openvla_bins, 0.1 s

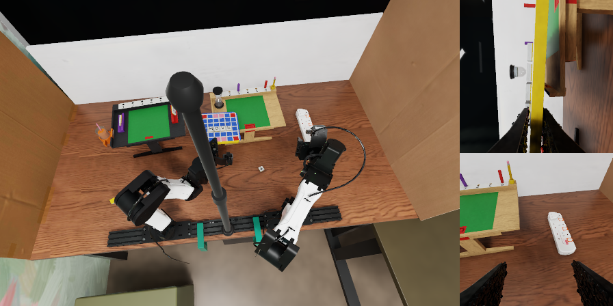R 302 -53 889, 2 -60 80, 100 -1 -3, 62. L -63 -51 969, 26 -82 51, -2 52 85, 9. Camera 1011, -2 -48 -88

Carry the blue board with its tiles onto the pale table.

128 128 128 128 128 128 167 145 123 131 128 128 128 0
